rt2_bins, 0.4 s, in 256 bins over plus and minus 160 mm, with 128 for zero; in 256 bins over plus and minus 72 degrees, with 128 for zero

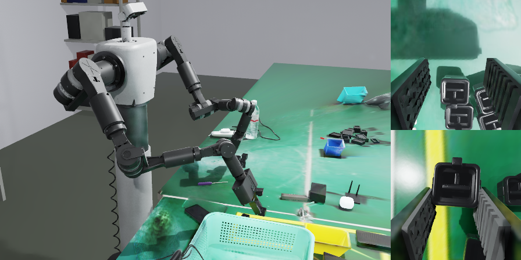R 698 -297 53, 50 5 -87, 2 -100 -4, 29. L 470 115 58, -32 -2 -95, -5 100 0, 42. Camera 950 -1675 877, -32 88 -34, 94 35 0

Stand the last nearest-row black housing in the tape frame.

0 129 126 112 128 128 128 172 127 125 129 128 128 128 121
